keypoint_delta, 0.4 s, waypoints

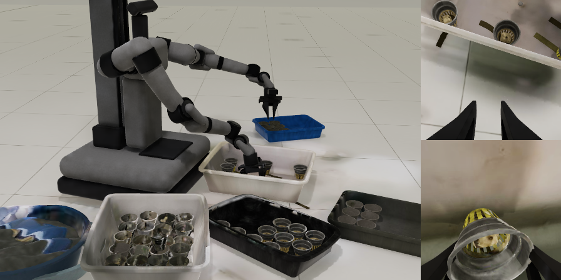R 180 848 1776, 16 95 -26, 94 -23 -25, 55. L 280 670 2146, 1 82 -58, -100 0 -2, 22. Camera 893, 0 34 94, 100 0 0

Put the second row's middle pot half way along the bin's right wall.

R501500502487504503515496495 L500500500495500500504500500
